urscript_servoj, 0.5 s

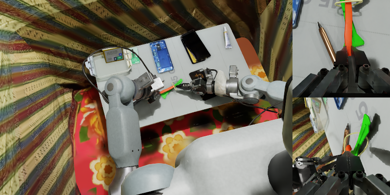R joints -50 45 -30 88 122 -21 -9, 375 4 42, 35 85 -39, -27 -31 -91, 1. L joints 65 -78 -26 -100 46 19 84, 368 88 30, 12 -52 -85, -98 -22 0, 7. Camera 50 213 1056, 29 -6 -96, -23 -97 -1
servoj([-0.8781, 0.7925, -0.5255, 1.5305, 2.1356, -0.3622, -0.1624]) # right
rq_move(253) # right
servoj([1.1392, -1.3536, -0.4461, -1.7468, 0.8086, 0.3294, 1.4722]) # left
rq_move(238) # left

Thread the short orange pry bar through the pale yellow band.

rq_move(255) # right
servoj([1.1427, -1.3784, -0.4666, -1.7467, 0.8378, 0.3126, 1.4924]) # left
rq_move(255) # left
